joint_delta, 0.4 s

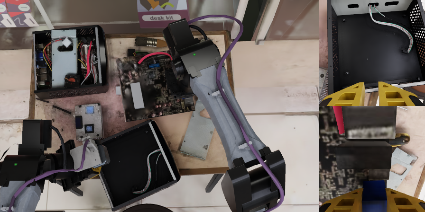R joints 25 111 104 -76 1 12, 358 -71 146, 11 2 -99, 22 -98 1, 17. L joints 4 56 37 -60 38 67, 166 139 108, 18 -60 -78, -93 -36 6, 10. Camera 54 -22 1052, 27 1 -96, 6 -100 0

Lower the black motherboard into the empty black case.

R500484507499498500483 L629563443537693702498
